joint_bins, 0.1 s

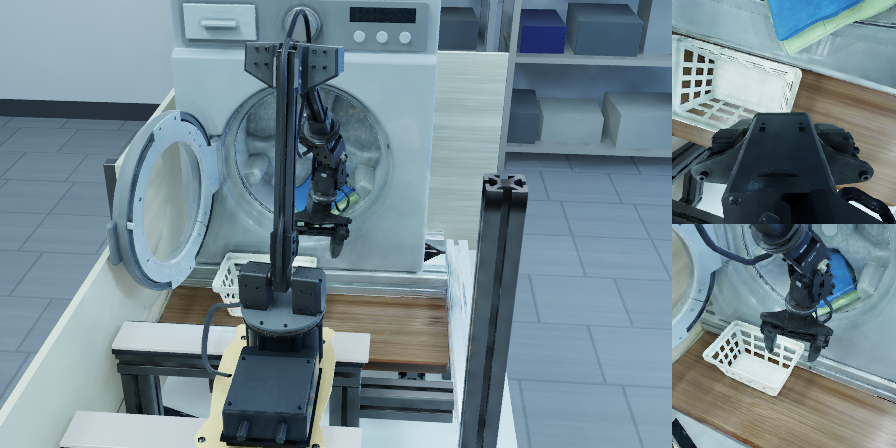R joints -7 12 36 17 41 -35, 272 -5 109, 3 17 -98, 26 -95 -16, 51. Camera -804 -132 741, 88 8 -48, 9 -100 0

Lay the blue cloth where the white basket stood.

134 122 128 118 127 115 255
